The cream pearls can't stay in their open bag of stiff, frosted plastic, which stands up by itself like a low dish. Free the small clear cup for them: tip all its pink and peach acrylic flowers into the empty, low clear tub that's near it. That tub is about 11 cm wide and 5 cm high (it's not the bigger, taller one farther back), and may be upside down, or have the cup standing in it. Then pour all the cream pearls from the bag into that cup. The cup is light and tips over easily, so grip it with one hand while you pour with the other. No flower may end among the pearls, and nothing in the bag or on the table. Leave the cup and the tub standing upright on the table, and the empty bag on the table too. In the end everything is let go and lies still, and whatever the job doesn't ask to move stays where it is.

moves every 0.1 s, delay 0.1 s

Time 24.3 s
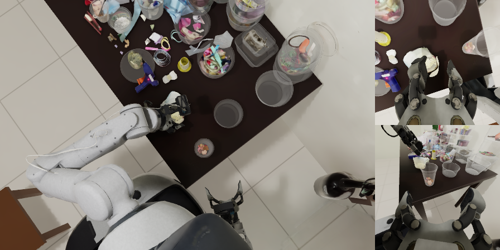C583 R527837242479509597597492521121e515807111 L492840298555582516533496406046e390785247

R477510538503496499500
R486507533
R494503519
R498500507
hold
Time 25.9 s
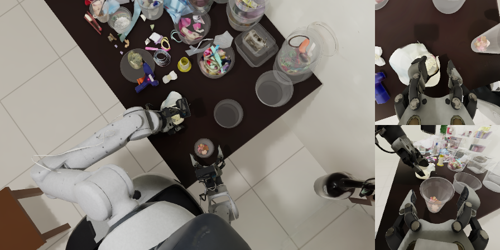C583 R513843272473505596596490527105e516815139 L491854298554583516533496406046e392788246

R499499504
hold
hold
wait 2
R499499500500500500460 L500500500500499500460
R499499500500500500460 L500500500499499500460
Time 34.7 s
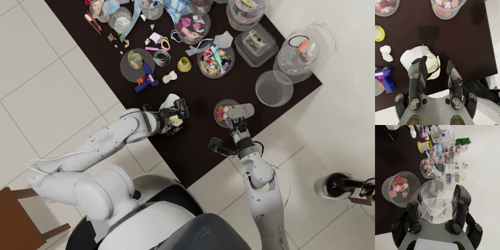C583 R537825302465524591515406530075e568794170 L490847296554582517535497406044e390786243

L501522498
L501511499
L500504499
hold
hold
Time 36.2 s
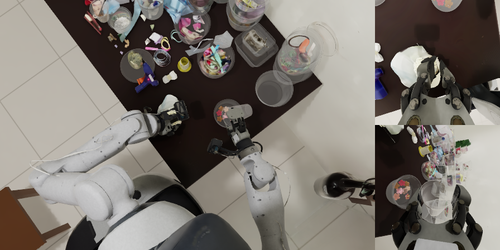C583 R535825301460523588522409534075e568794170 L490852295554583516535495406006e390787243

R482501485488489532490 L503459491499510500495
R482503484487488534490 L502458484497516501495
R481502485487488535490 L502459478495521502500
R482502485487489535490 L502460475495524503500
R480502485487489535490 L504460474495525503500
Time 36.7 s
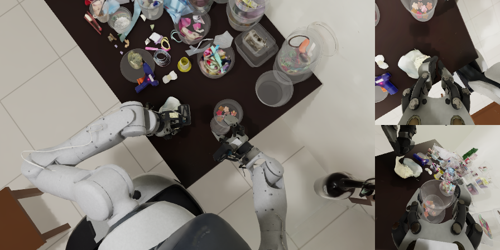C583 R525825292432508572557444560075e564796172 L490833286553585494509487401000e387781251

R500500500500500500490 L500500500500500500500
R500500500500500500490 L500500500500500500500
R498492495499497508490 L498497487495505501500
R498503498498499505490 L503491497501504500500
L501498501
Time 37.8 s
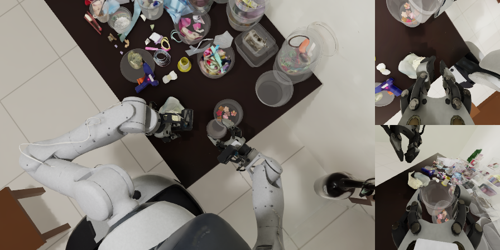C583 R522825289426499568562460567075e561796175 L490829283553584489500487401019e387779254

L491530523509483489513
L491533515505487492500
L494532506502492496500
L498530502501496498500
L500530498
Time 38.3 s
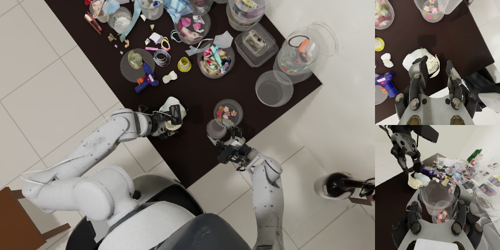C583 R522825289426499568562460567075e561796175 L487844292563577511519498402041e388785235

L501524498
L501518499
L501510500
L501503500
hold
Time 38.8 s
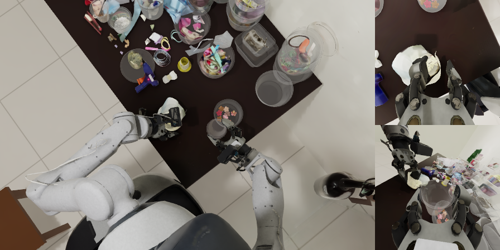C583 R522825289426499568562460567075e561796175 L487853292563577511520497402041e390787233

hold
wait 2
L501500500500500500460
L501500500500500500460
L501500500500500500472
L500500500500500500489
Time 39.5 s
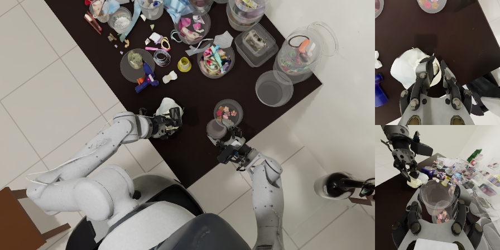C583 R522825289426499568562460567075e561796175 L487853292563577511520497402012e390787233

L500500500500500500490
L500500500500500500491
L500497500
L500493500
L500490500
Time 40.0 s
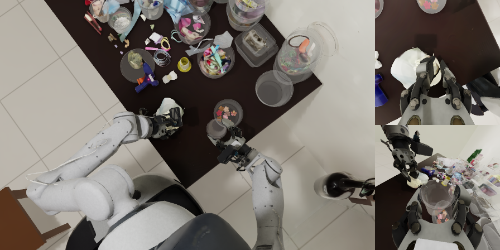C583 R522825289426499568562460567075e561796175 L488852291563577510520497402011e390787233

L499491500
L499495500
L499498500
L498500500
hold
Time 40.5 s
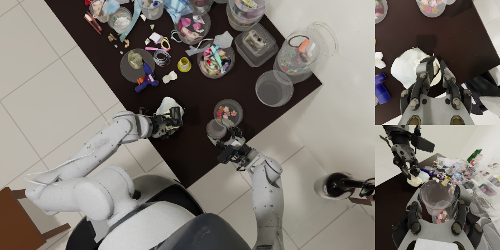C583 R522825289426499568562460567075e561796175 L488849292563577511520497402010e389786233

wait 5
R489499489494493513490 L501491500
R478498479488486525490 L501482500
R474501477486484528490 L500472498500502501491
R474501478487484528490 L500467496499503501491
R484502488492491516490 L501465490498508501491
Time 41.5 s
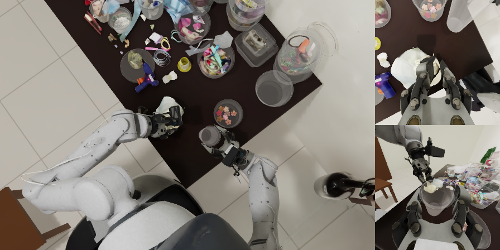C583 R515824281418480554556492582075e557797180 L488841290563577508518496402010e388784235

R493504498497498503490 L501466483496512502491
L501467476495517502491
Re506495502 L502467470494520503491
Re506494503 L501469468493522504491
R499503498 L502469466493523503491
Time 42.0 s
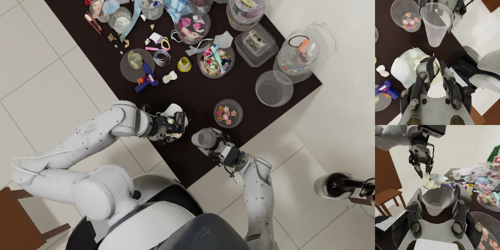C583 R512824279418475552553501585075e554796183 L488824278560578483491485402010e384775249

L502469467493523503491
L503469467493523503491
L503470468493522503491
L503470468493522503491e517459553
L507476474493518503491e523455552
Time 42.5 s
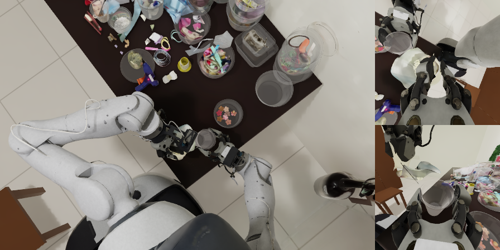C583 R511825279418476551553501585075e555795183 L489807259542575449455469416010e387761273

Re504495503 L510481479493514504491
Re505494504 L516488487493507505491
R499502499 L521493492494502506491
R501499500 L519499498496499506491
L515502501497498505491
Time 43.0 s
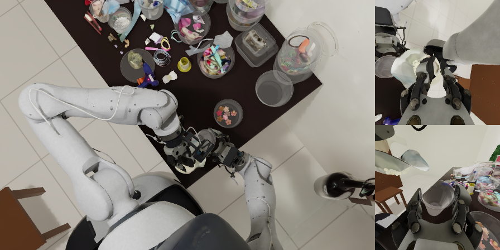C583 R511825279417476551552500585075e556794184 L497799250529569434445455429010e401737294

L508503502498498503491
L502503501
hold
hold
hold
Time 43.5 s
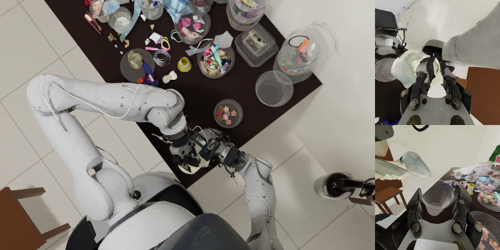C583 R512824279417476551553500585075e556794184 L500799250527569433448452430010e409729298

L504501503497497503491
L507502506493494506491
L509500507491493507491
L509497506491493507491
L510495505491493506491
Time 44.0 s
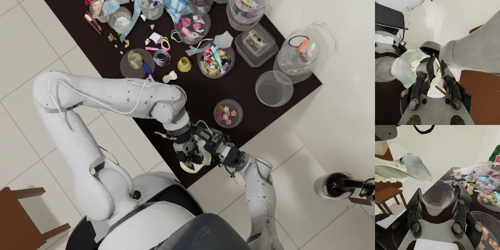C583 R512824279418476551553501585075e556794184 L503798251528564428457441431010e413726300

L509495506491493506491
L509496507490494506491
L509497508490494506491
L508498509490494506491
L508497509490494505491
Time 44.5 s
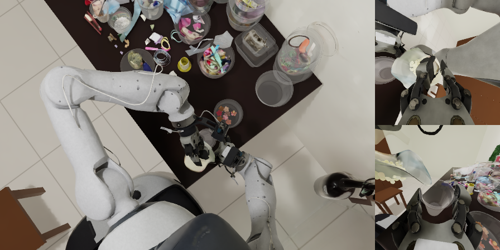C583 R512824279418476551553501585075e556794184 L508795254531553421472426439010e420723302

L508498510490493505491e506505503
L507498510490493505491e505507503
L508498510490493504491
L508498511490494504491
L506498511490494504491
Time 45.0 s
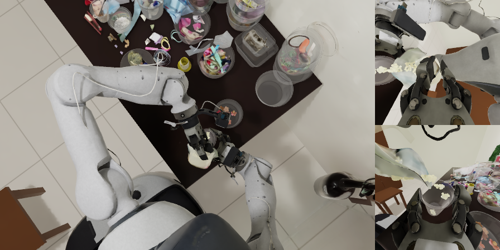C583 R512824279418476551553500585075e556794184 L513792258537540417485414452010e423725304

L506499512490494503491e503510503
L505500512489494503491e502513503
L506501513489493503491
L505501513489493502491
L504501513489494502491
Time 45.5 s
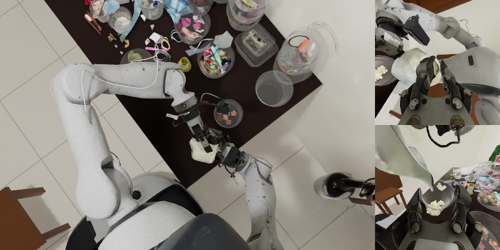C583 R512824279418476551553500585075e556794184 L516791264546526415495405468010e426729305

L503503513489494502491
L503503514489494502491e500514502
L501503508494496501491e498511501
L500502503
hold
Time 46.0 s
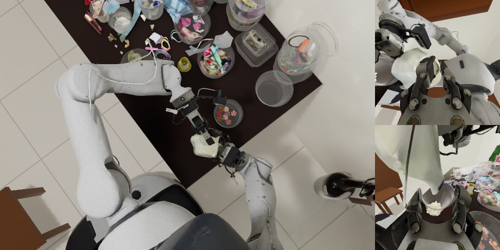C583 R512824279418476551553500585075e556794184 L518792269553514416500401483010e427733306

hold
hold
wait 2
R500508500 L498494501501500500491
R499515500500500499490 L497489502502500500491
R496522501498502495490 L490492509511500499491
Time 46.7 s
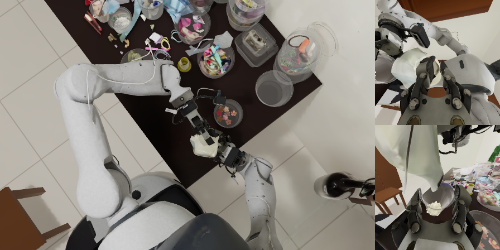C583 R512826279418476551553500585075e555794184 L518790269553515417500402483010e424733305

R495523501498503493490 L482499514520499498491
R496519499497505491490 L476508522528497497491
R495517499496506488490 L471515524533498496491
R497511496497506489490 L472524524534497495491
R497511497497506488490 L476531522534497495491
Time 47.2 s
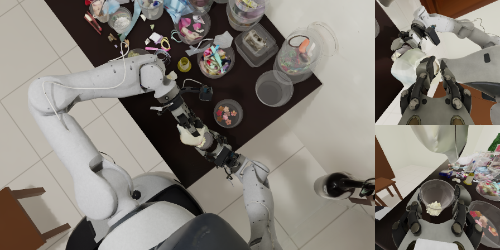C583 R510836280419493559559495581074e558796179 L505798279555549432499420441010e404737296

R497512497497505491490 L479542518532497496491
R497511497498504494490 L482549516531498496491
R498511498499502497490e502499498 L481555514531498497491e477518469
R499509499e499498504 L480558512530498498491
R500507500 L480559508525498499491
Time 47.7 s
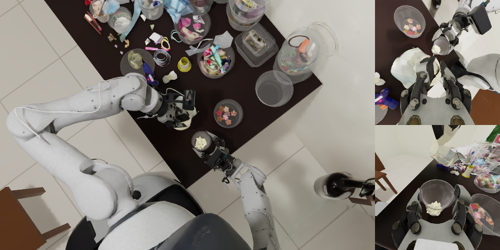C583 R508841279423504564564490577074e562798172 L495824291561575474497469405010e388751280

R499502501 L481559507521498499491
L486552504511499499492
L489546501
L495529503
L497517502
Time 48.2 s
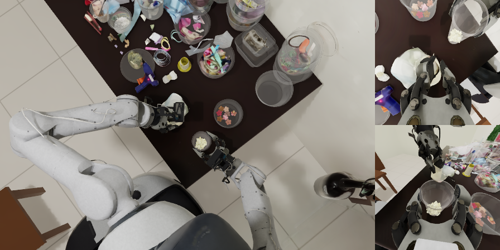C583 R509842279423505564563490577074e561797173 L488849294563577494499493400010e386754276

L501505502
L500502502e500504498
Le499504497
hold
hold
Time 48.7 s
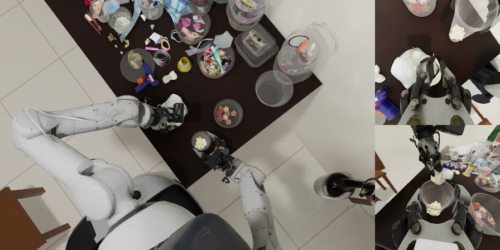C583 R508842279423505564563490577074e561797173 L488852294563577494499493400010e387756277

hold
R500500500500500500531 L500500501501500501524
R500500500500500500531 L500500501501500501524
R500500500500500500526 L501499500500500500518
R500500500500500500508
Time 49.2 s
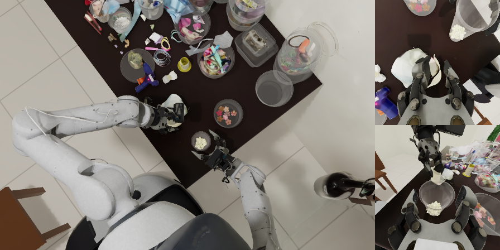C583 R508842279423505564563490577100e561797173 L488852294563578494499493400030e387756277

R500500500
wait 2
R509496493 L500490500
R517491486 L500479500
R529486479 L499467498
R534482474 L499461498
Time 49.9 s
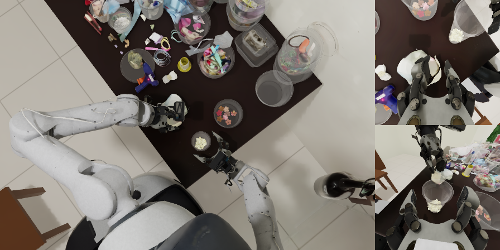C583 R512840276423505563563490577104e565796169 L488846295562578494499493400032e386754276

R532484477 L500465500
R526488482 L500472500
R514494490 L499486500
R506498496 L500496499
L499501498
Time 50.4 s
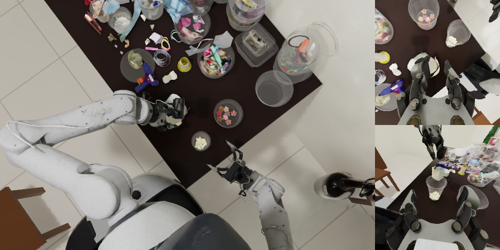C583 R523834267423505564563490577104e573793159 L489833295563578495499494400032e381753269

L499501498
L499501499
L499501499
hold
hold
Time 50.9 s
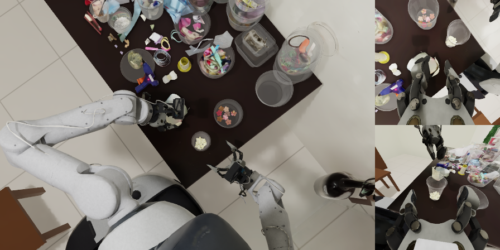C583 R523834267423505564563490577104e573793159 L488833295563578495499494400032e381753269

hold
hold
hold
hold
hold
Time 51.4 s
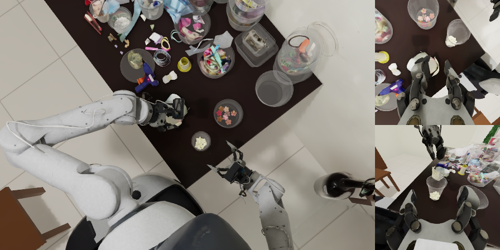C583 R523834267423505564563490577104e573793159 L488833295563578494499494400032e381753269

hold
hold
hold
hold
hold
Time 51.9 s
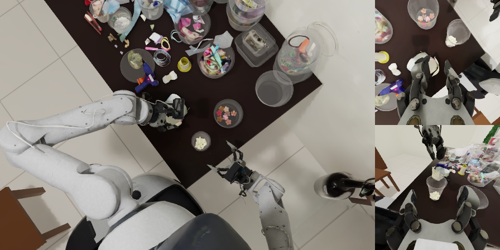C583 R523834267423505564563490577104e573793159 L488833295563578494499494400032e381753269

done
